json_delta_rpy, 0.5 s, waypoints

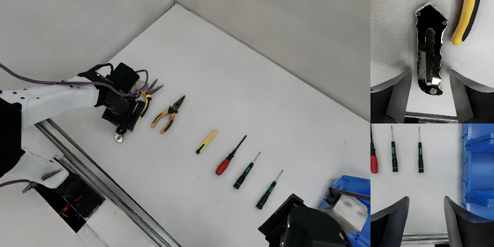R 277 -191 227, 67 -2 -75, -2 -100 1, 52. L 250 328 15, 14 5 -99, 26 -97 -1, 57. Camera 155 -24 759, 28 24 -93, 63 -77 -1

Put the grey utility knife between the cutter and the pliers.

{"right": {"rotation": {"roll": -0.1, "pitch": -0.3, "yaw": -0.2}, "grip": 0.59}, "left": {"rotation": {"roll": 0.1, "pitch": -0.7, "yaw": 0.3}, "grip": 0.00}}
